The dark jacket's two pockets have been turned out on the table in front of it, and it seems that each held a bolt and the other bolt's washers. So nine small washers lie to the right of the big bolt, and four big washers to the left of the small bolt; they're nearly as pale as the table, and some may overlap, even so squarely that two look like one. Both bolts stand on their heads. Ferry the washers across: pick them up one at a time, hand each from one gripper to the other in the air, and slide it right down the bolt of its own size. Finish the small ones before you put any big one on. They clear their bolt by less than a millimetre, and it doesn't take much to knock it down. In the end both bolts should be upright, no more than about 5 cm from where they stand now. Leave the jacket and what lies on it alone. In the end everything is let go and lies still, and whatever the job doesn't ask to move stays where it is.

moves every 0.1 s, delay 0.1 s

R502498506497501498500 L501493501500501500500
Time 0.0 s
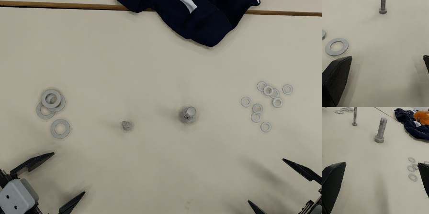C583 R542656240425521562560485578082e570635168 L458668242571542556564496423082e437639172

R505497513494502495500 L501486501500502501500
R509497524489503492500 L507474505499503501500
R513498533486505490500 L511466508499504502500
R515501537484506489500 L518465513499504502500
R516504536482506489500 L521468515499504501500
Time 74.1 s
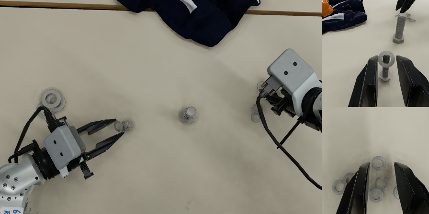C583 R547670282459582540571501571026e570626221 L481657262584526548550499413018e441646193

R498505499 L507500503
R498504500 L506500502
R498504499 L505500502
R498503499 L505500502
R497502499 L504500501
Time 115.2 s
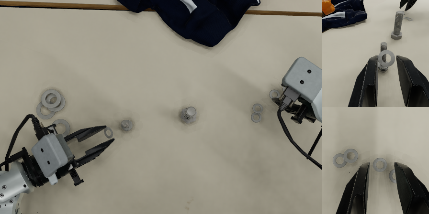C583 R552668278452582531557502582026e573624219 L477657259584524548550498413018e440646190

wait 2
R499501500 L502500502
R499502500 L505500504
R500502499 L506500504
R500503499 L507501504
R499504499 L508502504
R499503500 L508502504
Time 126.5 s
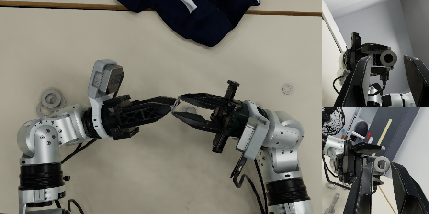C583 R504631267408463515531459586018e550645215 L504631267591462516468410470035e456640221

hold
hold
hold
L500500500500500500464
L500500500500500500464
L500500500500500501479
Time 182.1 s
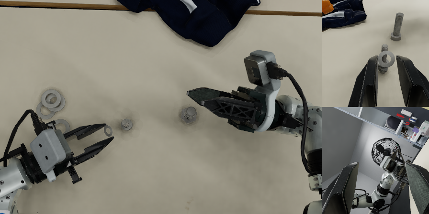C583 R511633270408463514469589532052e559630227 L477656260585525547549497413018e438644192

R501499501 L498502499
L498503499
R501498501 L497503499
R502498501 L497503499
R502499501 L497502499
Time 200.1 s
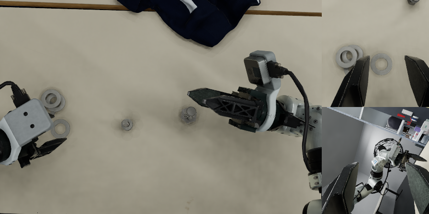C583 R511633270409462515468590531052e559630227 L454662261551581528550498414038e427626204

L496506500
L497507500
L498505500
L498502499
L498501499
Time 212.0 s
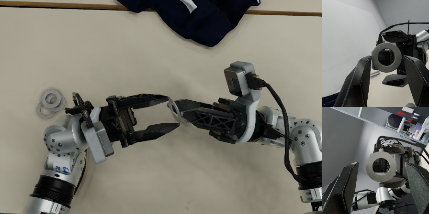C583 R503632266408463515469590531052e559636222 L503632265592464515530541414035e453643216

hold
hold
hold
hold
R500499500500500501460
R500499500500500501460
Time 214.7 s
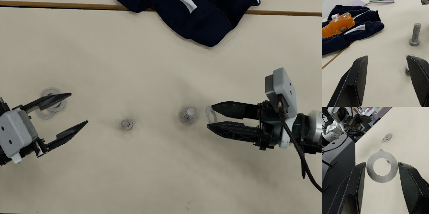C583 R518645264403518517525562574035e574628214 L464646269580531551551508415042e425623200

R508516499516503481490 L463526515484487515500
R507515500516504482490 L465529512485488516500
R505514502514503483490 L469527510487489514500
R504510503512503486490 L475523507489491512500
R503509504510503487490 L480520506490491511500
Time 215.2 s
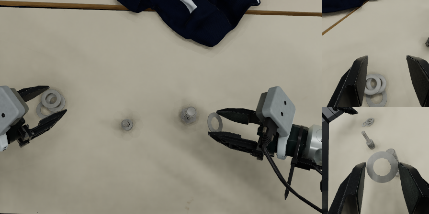C583 R520651263411536527540536584035e577628209 L453657274564557551563499422042e425620204

R503510502509503488490 L483516505491492510500
R502508502508502489490 L486515504492492509500
R503508502507501490490 L487512504494493508500
R504506502505501493490 L489507503496495506500
R504505502506502491490 L490506503495495507500
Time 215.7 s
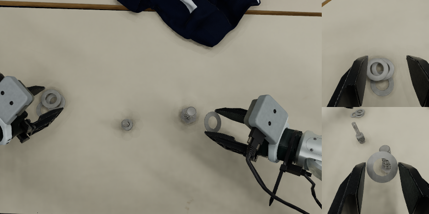C583 R519653263415542532544524587035e577628208 L451663274556567549568497427042e427620208

R503505502508503489490 L490506503493493509500
R502506502509503487490 L491509502491491510500
R503506502506502490490 L493505501493493508500
R504505502506502490490 L492505500493494508500
R504504503507502489490 L492503502493493509500
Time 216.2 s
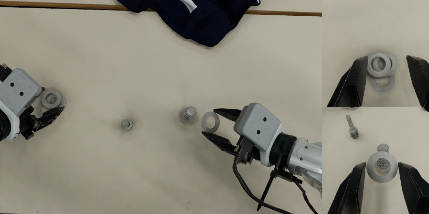C583 R519655264421548538548510587035e578628208 L450665275545578544573496432042e428619211

R504503502506501491490 L493502502495495507500
R504503502503501494490 L493501501498496504500
R504501503502501497490 L492500501500498502500
R504501503502501497490 L494498502
R504501503502501497490 L494497502
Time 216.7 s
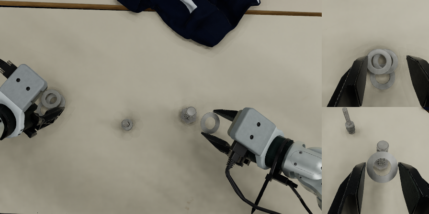C583 R519655263424551541549503587035e578627208 L450667275540582541576496435042e429618213

R504500503 L493497503
R503500502 L494497503
R502500501 L495498502
L498499501
hold
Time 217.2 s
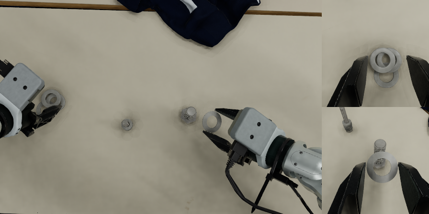C583 R519655264425552542549501587035e578627208 L449666275539582542576497435042e429618213

hold
hold
R498500502
R495501503 L499501500
R493501504
R494503502 L499501500
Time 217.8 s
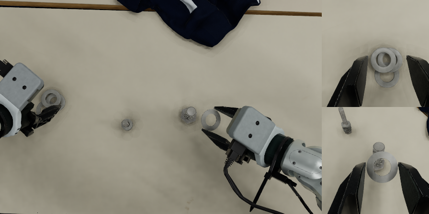C583 R518655265425552542549500587035e577627209 L448666275538582542577498436042e429618213

R495503503 L499502500
R494503503 L499502500
R493504504 L499503500
R495503502 L501503499
R495503502 L500503499
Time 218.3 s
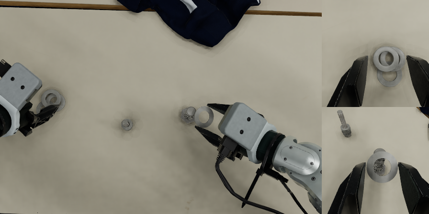C583 R516656266426552542549500587035e575629211 L447667276538582543577498436042e429618213

R494502503 L501503499
R493502503 L501502500
R493503504 L500503500
R493503504 L500504500
R494502503 L502504499
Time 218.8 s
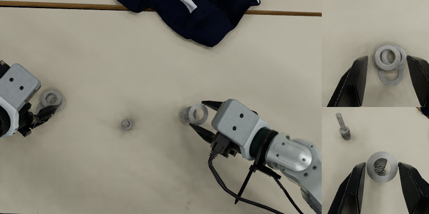C583 R513656268426552542549500587035e574630213 L447667276538582543577498436042e429619212

R495502502 L502504499
R495501502 L503504499
R494501503 L503503500
R495502502 L502503499
R497502501 L502503499
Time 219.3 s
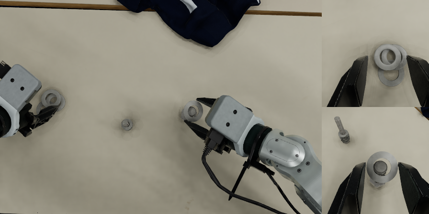C583 R511656269426552542549500587035e572630214 L447668275538582543577498436042e429619213

R498501500 L503502499
R498500500 L503502500
R498500500 L502501499
R498500500
hold
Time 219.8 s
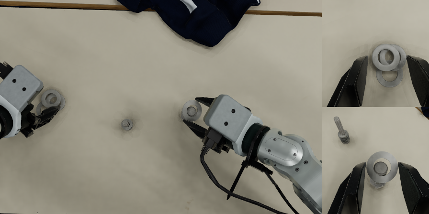C583 R511656269426553542549501587035e572630216 L448669275538582542576497436042e429619213

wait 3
R499502500497500497490
R499504500495500493490
R500506500492501488490
R502508498489501485490
R503509497488501484490
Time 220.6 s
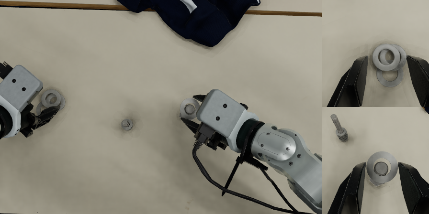C583 R510656270433563539549499587035e569628220 L447668275538582542577498436042e429619213

R504511496487501484490
R504513495490501488490 L501503500494500499500
R504512497494501492490 L501506501488500498500
R504515497496501495490 L498510500484499499500
R503515499497500495490 L494512498484499499500
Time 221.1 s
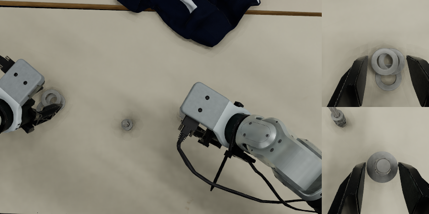C583 R510660268444577531549501587035e565625226 L449669276541584534576489435042e431619216

R502514501498500496490 L494510497489499500500
R502513501498500497490 L495509497494499501500
R501510501 L497505498
R501509501 L501503500
R501509501 L502502500
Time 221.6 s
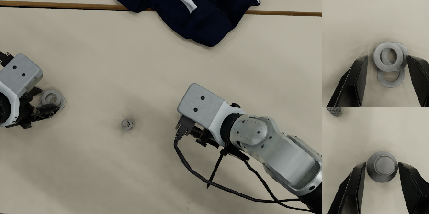C583 R511666268447580529549501587035e564626226 L447671276541587527576483438042e435619221

R501508500500501499490 L501502500
R501507500 L501502500
R501507500 L501502500
R503506500499500499514 L501502500500500500460
R502504500499500499508 L501502499500500500460
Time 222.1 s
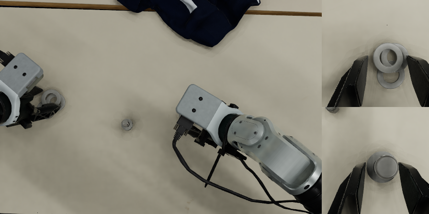C583 R511668268447580529550501587036e563627226 L447671276541587527576483437034e435619221

R501502499499500499506 L501501499500500500466
L501501499499500500466
L500501499499500500466
hold
hold
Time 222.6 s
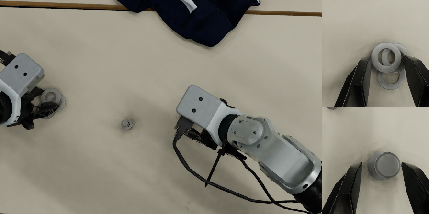C583 R511669268448581528550502587043e564627226 L448671276541587527576483437034e435619221

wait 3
R503495499 L500498501
R506490497 L501496502
R508487496499500504500 L501494502
R506486495497501507500 L501491502
R505485495494501513500 L502487503
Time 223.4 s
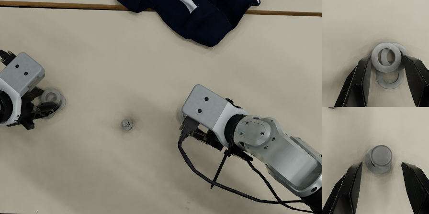C583 R514664267445579528550504586043e566625225 L448671275541588525576482438034e435618221

R504484495491501517500 L502483504
R505483497490501519510 L503475504506502497490
R506483498490502519510 L504468502509504494490
R506483498490502519505 L509462500514506489490
R505482498490502519500 L519460498517508485490
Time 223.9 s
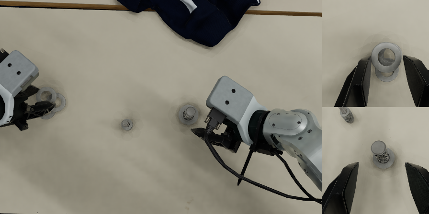C583 R516658266427566517547529583052e570623223 L448662274547583530573483433034e431616217

R504482499490502519500 L525460496519509484490
R504482500489502519500 L527458497521509484490
R503482500489502519500 L531459496521509484490
R504482501489503519500 L532460496522509484490
R502480502491503519500 L534462495522509484490
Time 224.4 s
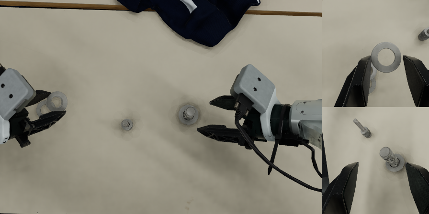C583 R517651266413548510538554575052e571623222 L459652270566563541561487422034e426616207

R500479503491502519500 L534462495522509484490
R498479503490502520500 L535462495522509484490
R497480503490502520500 L533465494521508484490
R497481503490502520500 L534467494521508484490
R496481504490502519500 L535469493521509484490e504521495
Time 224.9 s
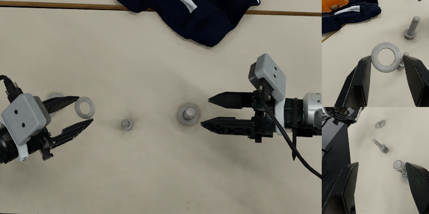C583 R516644266404527506524571566052e569624223 L472643267581538545550496413034e425620202

R495481504490502519500 L535471494522508485490e508525498
R494481504490502519500 L533474494522508486490
R492482503490502520500 L533475494522508486490
R492482503490502520500 L533479494521507486490
R491484503491502519500 L532484495518507488490
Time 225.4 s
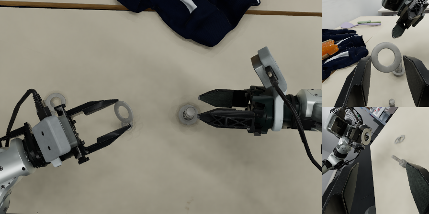C583 R511638268400502506505584554052e566626225 L488635264591506540540511409034e430631202

R492488502491502516500 L527487497516506490490
R494490501493501514500 L522489498514505492490
R498495500495501508500 L513493498509503495490
R498496499495501509500 L510494500509503494490
R497496498495501510500 L510494500510504493490
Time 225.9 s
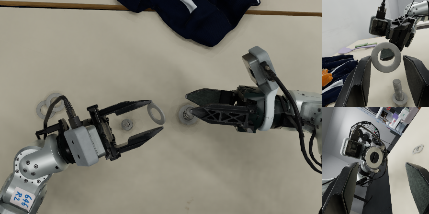C583 R508634268401485508490589545052e562629225 L498633264594488533535523409034e438639206

R496496499494501511500 L511493501511504492490
R497496500495501509500 L507495500510503494490
R498497500494502510500 L506495500511504493490
R498498499493502512500 L506495501512505492490
R498498498493501513500 L507495501513505491490
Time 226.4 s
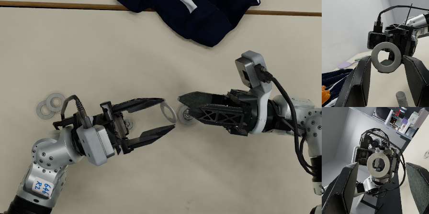C583 R506634267404473511479590537052e560632225 L503633265594475524531532411034e446643211

R499498499493501513500 L504496501513505491490
R500498499494501513500 L501496501512504490490
R501498500496502509500 L497495502508502493490
R502499500498501505500 L496495501505500496490
R502499500 L497494500503500498490
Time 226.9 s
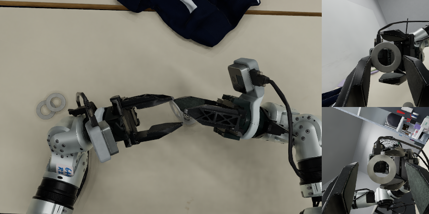C583 R505633267408463514469590532052e558634224 L504634265593466516530539413034e454644215

L498492500502500498490
L499492500502500498490
L500492499502500498490
L500494500
L500496500
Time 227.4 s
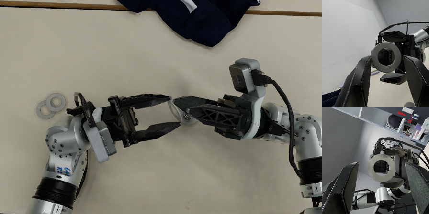C583 R505633267409462514468589531052e558635224 L504633265592465516530540414034e454644215

hold
hold
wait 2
R498499499
R496498497
R496498497
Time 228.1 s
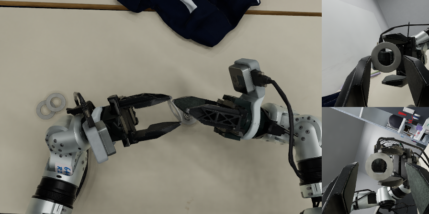C583 R505633267409462515468590531052e558635223 L504632265592464516531540414034e454644215

R496496497
R495496498
R496497498
R497497499
R499498499
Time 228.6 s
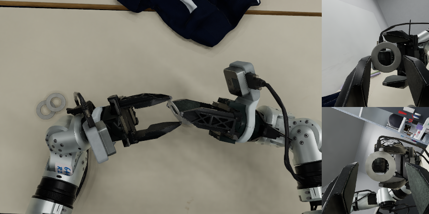C583 R503632266409462514468589531052e558636222 L504632265592464516531540414034e454644215

hold
hold
hold
hold
hold
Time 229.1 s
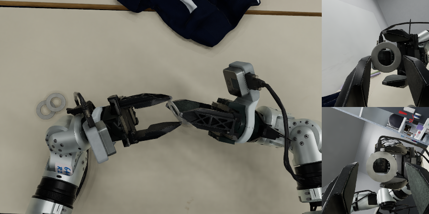C583 R503632265409462514468589531052e558636222 L504632265592464516531540414034e454644215

hold
R500500500500500500460
R500500500500500500460
R500500500500500500461
R500500500500500500466
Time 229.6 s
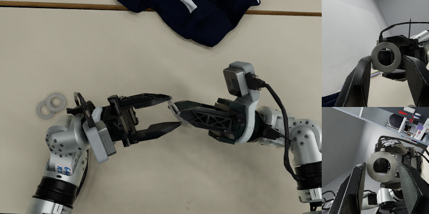C583 R503632265409462514468589531035e558636222 L504632265592464516531540414034e454644215

R500500500500500500466
R500500500500500500466
L499500499500500500514
L498500499500500500509
R503501501502501497490 L492499497498499503506
R505501502505502494490 L487498495495497505500
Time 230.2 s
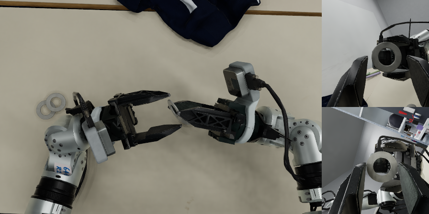C583 R503632265409462514468589531035e559636222 L503632265592465516531541414043e450643214

R510504503510503489490 L476500495491495510500
R513506504513504486490 L474500493488495512500
R515507502514504485490 L469503496486494514500
R514508501514504485490 L466502501486492513500
R514510499514504485490 L466504505487491512500
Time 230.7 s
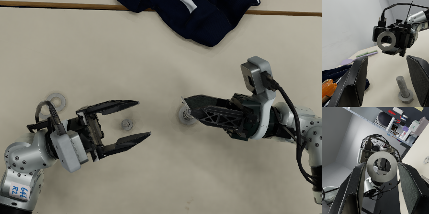C583 R509634267404476514485586548035e564633221 L490635263595489529531531410042e436638205

R513512498514504484490 L467507506487491512500
R513512497514504484490 L466509507487491513500
R513511498515504484490 L465510509487491513500
R512511498515505484490 L465512510487490513500
R512511498515505484490 L466514510486491513500
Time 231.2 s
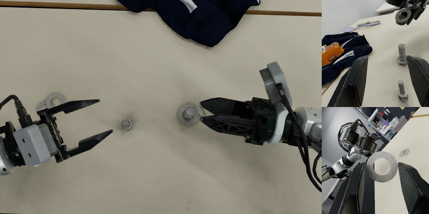C583 R514640265402494517507576565035e569632216 L476640265591516539536520409042e427628201

R511512498516505485490 L465517512486490515500
R511512498516505485490 L465518512486490515500
R510512499516505485490 L466521511486490515500
R509513499515505484490 L466522512486490516500
R508513500516505484490 L467525512486489516500
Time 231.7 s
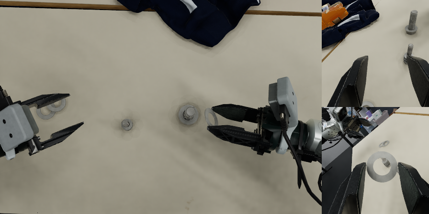C583 R518646263404512524527555579035e573632210 L462648269578546543544508411042e425621203

R507515499516505484490 L468526511486489517500
R505514501516505484490 L470528509487490516500
R503512502514504486490 L473526508488491515500
R503509503511503488490 L478521507490492512500
R502509502510503489490 L483519505491493511500
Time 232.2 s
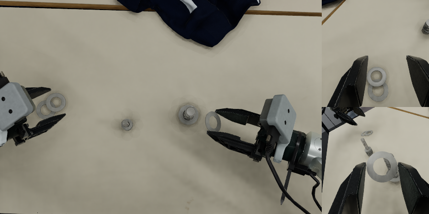C583 R519651263408523533539533586035e575633205 L453658272562567540553502415042e427619208

R501509501509503490490 L486516504492493510500
R501508501508503491490 L489514503493494509500
R501506502507502492490 L490511503494494507500
R501505501504501494490 L491507502496495505500
R501505501506502492490 L492506503496495507500
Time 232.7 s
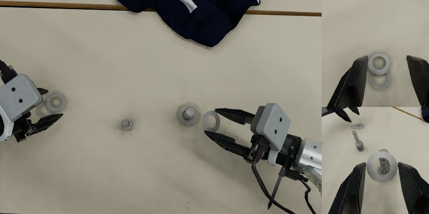C583 R519653264412528538544521587035e575633204 L451663272554577535557498418042e428619211

R501506501508503490490 L493506503494494509500
R501506501509503489490 L494506503493493511500
R502504502509503489490 L495506502492493511500
R502504502509503489490 L495506501492493510500
R502503501506502492490 L495504501495495507500
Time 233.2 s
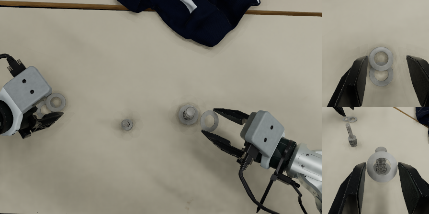C583 R518655264417534545549505587035e576633202 L451666273541586529562497422042e430618215

R502503500503501496490 L494502501498497504500
R503502500 L495500502
R503502500 L497498503
R503502501 L497498504
R503502501 L497497504
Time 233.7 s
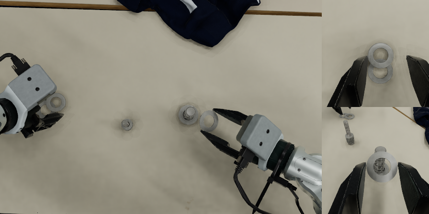C583 R518655264418535546549502587035e576633202 L450667273538589527563497423042e431618216

R502502501 L497497503
R502502500 L498498502
R502501500 L499499501
hold
hold
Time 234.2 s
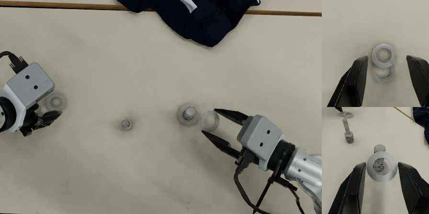C583 R519655264418535546550502587035e576633202 L450666273537588528564498423042e431618216

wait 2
R497501502 L499501500
R494501503 L499502500
R492501504 L500502500
R492501503 L500502500
R492501503 L501503500
R492501503 L501503500
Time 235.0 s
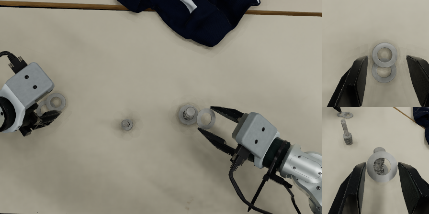C583 R517656265419535546550501587035e575634204 L449667273537588529564498424042e431618216

R491501504 L501504500
R491501504 L501504500
R492501504 L501504500
R493501504 L501504501
R492500504 L501504500
